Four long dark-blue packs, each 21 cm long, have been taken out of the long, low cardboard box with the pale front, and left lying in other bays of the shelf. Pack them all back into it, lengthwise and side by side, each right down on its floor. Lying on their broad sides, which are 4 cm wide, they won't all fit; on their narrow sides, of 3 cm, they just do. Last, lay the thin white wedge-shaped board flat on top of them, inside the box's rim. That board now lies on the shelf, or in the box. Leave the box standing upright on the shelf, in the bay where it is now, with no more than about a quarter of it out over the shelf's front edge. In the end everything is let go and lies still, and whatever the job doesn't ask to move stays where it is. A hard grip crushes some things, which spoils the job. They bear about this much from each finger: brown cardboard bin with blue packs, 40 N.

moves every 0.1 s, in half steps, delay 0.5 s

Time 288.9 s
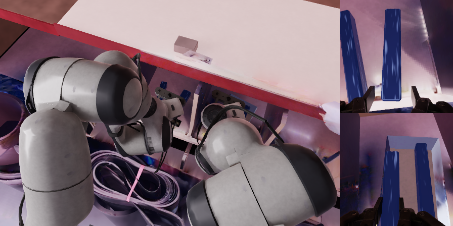C559 R553739384524586545587501451029e535605275 L500749389520591538588500453060e463599321

R503508490
R501504494
R500502496
hold
hold
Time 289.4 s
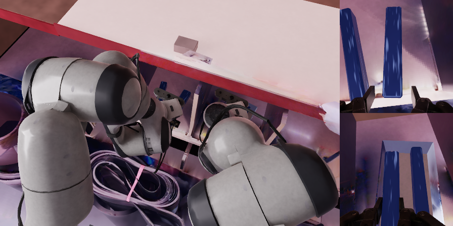C559 R556738384525586545586501450029e535605275 L500749388520591537588501453060e462598321

hold
hold
hold
R508502519500504500490 L505522510
R516504539502508498490 L508540519496498500500
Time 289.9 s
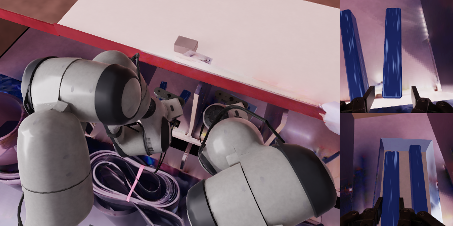C559 R556739383526586544586500450029e535605275 L500748388520591538588500453060e462598321

R524504556504508498490 L511558529
R528508572504506500490 L514572541
R532514577504504502490 L516572543
R532518577 L516570539
R520518560 L513554531
R506516542 L509538525
R497526528 L504526522
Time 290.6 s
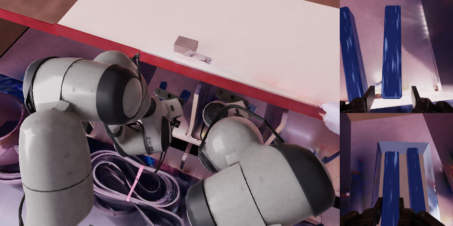C559 R559739386529585544585498447029e536606276 L500751389520591536588500453060e463600322

R490540519 L502518520
R490550515500496500490 L502518516502502502460
R491558515504498500490 L501518514500502502460
R490562515506498499490 L503516508500502502460
R488560515510500501490 L502512504500500500460
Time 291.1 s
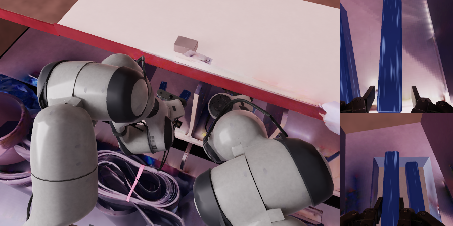C559 R564740394530584544583499445029e538612281 L502758392520591535589499454060e465607326

R490542517510500501490 L502508500498500500461
R492524519508500501490 L500510498498500500461
R494508521506500501514 L497482492498500500461
R496500521506502503507 L497452486
R496500519504502504507 L491420451486486501490
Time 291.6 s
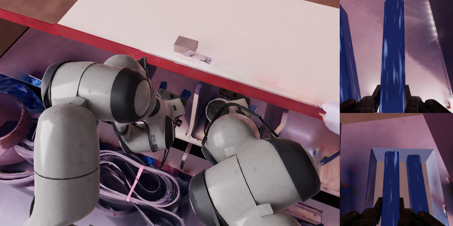C559 R564750393531584544584497446029e536617283 L502759394519591536588500453039e466608326

R498502516504502504500 L485388417476472502490
R497478512 L477362380464460502490
R497456508 L475344354460454498490
R497456506 L473344336455454489490
R494462501 L468354324454454481490
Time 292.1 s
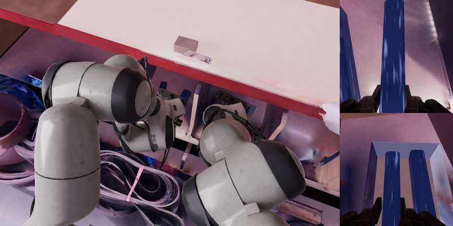C559 R563752394531583546584498446039e534621283 L503759394519592535588499453039e467604323

R506474483492496505464 L465378319455460471490
R519484470487496507464 L465398317456464464490
R532490456481496510464 L483420317461472454490
R539492446475496513479 L502436321467480449490
R527488451479496512495 L529452334474486444490
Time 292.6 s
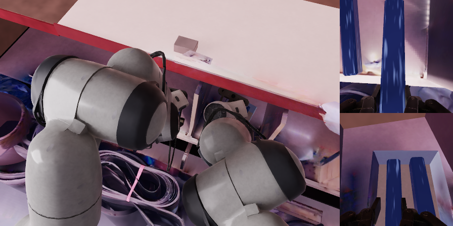C559 R563748397531582548583500445036e535620283 L502740374515598513596488475039e472586305

R510482461485496510500 L550466346480488442490
R495498466485496510500 L574478378486488441490
R485520469481494510500 L589486404490488445490
R483538472477494510500 L584490441493488454490
R488542481479494512500 L577498468494490462490
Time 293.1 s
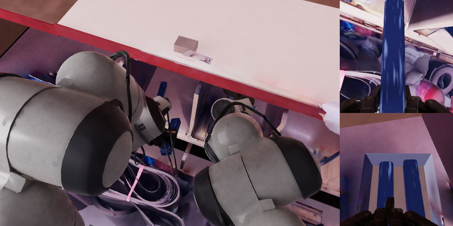C559 R569749395528586543584500445000e540617285 L501729343541590489591458500039e463573287

R493542495479496512500 L549500487497492474490
R496544500481496512500 L528498501500492484490
R496534504485496508500 L515494509503492490490
R497520506490496505500 L509488509505492491490
R494510505494496503500 L507486507505492493490
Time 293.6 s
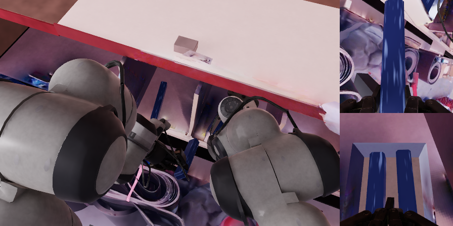C559 R569754390524590536584500445000e548615287 L516728325568571483573432509039e462573286

R490502503496494502500 L507486505505492493490
R490498501496494502500 L502486502504494496490
R490498501496494502500 L500490496
R490498499496496502500 L497492494
R490498499 L495492492
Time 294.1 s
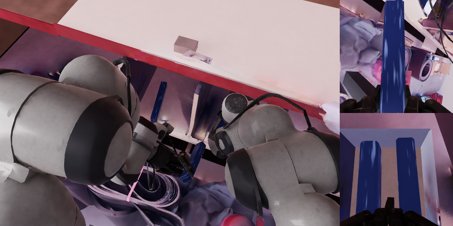C559 R570759390520593530583500445000e555618290 L519729325572568483570429511039e463575291

R492498497 L497492492
R494498497 L498492496
R495498494 L500492498
R495498494 L500494500
R495498494
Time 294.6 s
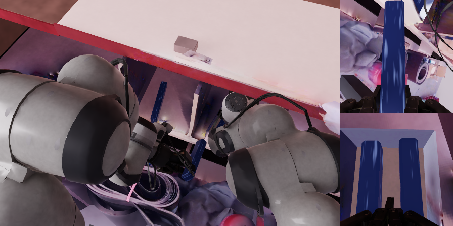C559 R570759391519594529585499447000e556618290 L520729326574566485568427512039e462575291

R497498494
R497498494
R499498494
R501498494
R501498494
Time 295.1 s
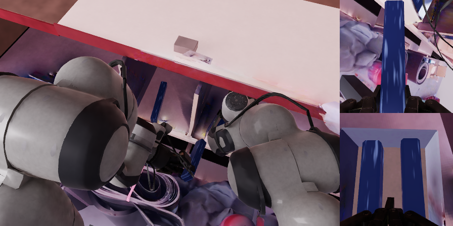C559 R569759391519594529585500447000e556618290 L519727325574566486568427511039e462574289

R501498494
R501498494
R501498494
R502498496
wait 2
R502496502
R502496502
R502496504
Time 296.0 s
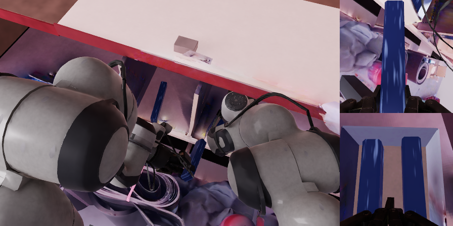C559 R569760391518594529585499447000e556618290 L519727325574566486568427511039e462574289

R502496504500500500540
R502498504500500500540
R502498504500500500540
R502502502500500500529
R502504500500500500516
R502504502
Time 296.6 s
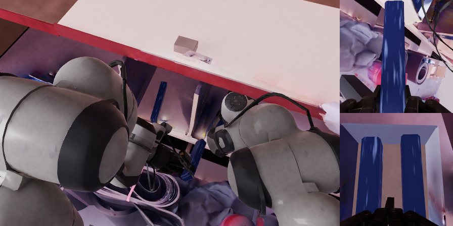C559 R568760390518594528585499447000e556618290 L519727325574566486568427512039e462574289

R500472498508500495489
R499440492515500490489
R494408484523500488489
R487384475527502487500
R458376444529504505500
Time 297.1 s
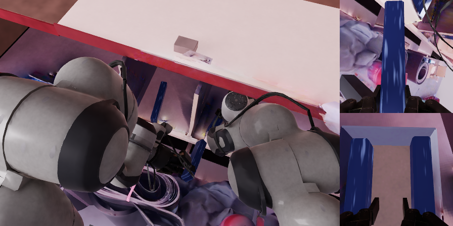C559 R568759390518594528585499447041e555616289 L519727325573566486568427512039e462574289

R435376416529504523500
R418384388526502541500
R416390368523500552500
R415404356518498560500
R414416352513494565500
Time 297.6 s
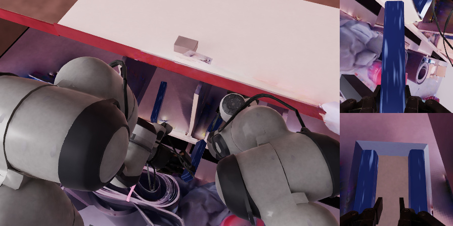C559 R567746390523589539586500449030e550609283 L520727325574566486568427512039e462574289

R418438354498492561519
R425456359487494554519
R424464369479500546519
R417464376474504543507
R423470393476504537500
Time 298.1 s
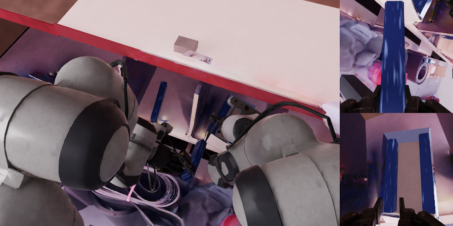C559 R550730369497586551582531453030e557592272 L520728325574566486568427512039e462574289

R441474412479504534500
R469480449488504523500
R485486475495506515500e531500491
R489490495499504508500e510502499
R484490504501504508500
